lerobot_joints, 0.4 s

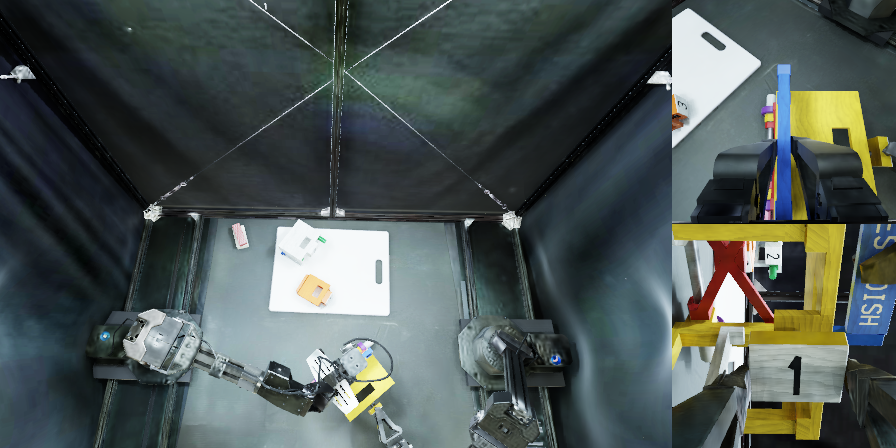R joints 56 38 13 -68 102 56, -161 -125 102, 84 54 -7, 5 4 100, 42. L joints -19 20 -4 38 58 -75, -66 -47 158, 38 -48 -79, -78 -63 0, 10. Camera -177 10 1254, 42 -2 -91, 2 -100 3
{"right_j1.pos": 55.6, "right_j2.pos": 38.0, "right_j3.pos": 13.5, "right_j4.pos": -68.4, "right_j5.pos": 102.1, "right_j6.pos": 55.6, "right_grip.pos": 66, "left_j1.pos": -19.2, "left_j2.pos": 19.7, "left_j3.pos": -3.7, "left_j4.pos": 37.9, "left_j5.pos": 57.5, "left_j6.pos": -75.2, "left_grip.pos": 16}

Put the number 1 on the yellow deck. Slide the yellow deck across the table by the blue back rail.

{"right_j1.pos": 55.6, "right_j2.pos": 37.5, "right_j3.pos": 15.0, "right_j4.pos": -68.5, "right_j5.pos": 102.1, "right_j6.pos": 55.4, "right_grip.pos": 0, "left_j1.pos": -19.2, "left_j2.pos": 19.8, "left_j3.pos": -3.5, "left_j4.pos": 37.5, "left_j5.pos": 57.4, "left_j6.pos": -75.2, "left_grip.pos": 0}
